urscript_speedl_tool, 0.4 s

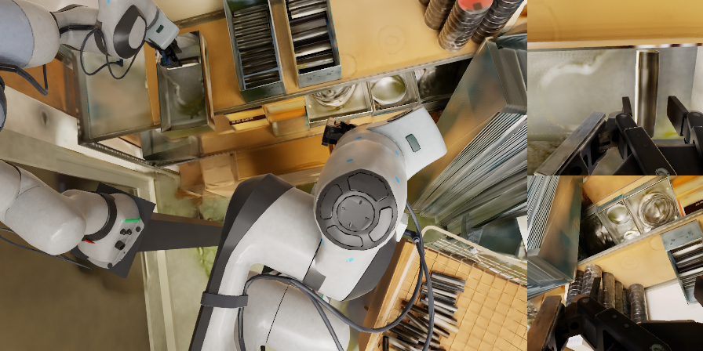R 79 632 173, 16 88 44, -94 1 33, 87. L -425 961 520, 2 100 -2, -10 2 99, 41. Camera 1505, -17 97 16, 99 17 0

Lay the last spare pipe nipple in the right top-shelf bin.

speedl(in_tool([0.000, 0.000, 0.000, 0.00, 0.00, 0.00]), a=5) # right
rq_move(0) # right
speedl(in_tool([0.001, -0.001, 0.052, -0.01, 0.02, 0.00]), a=5) # left
rq_move(136) # left
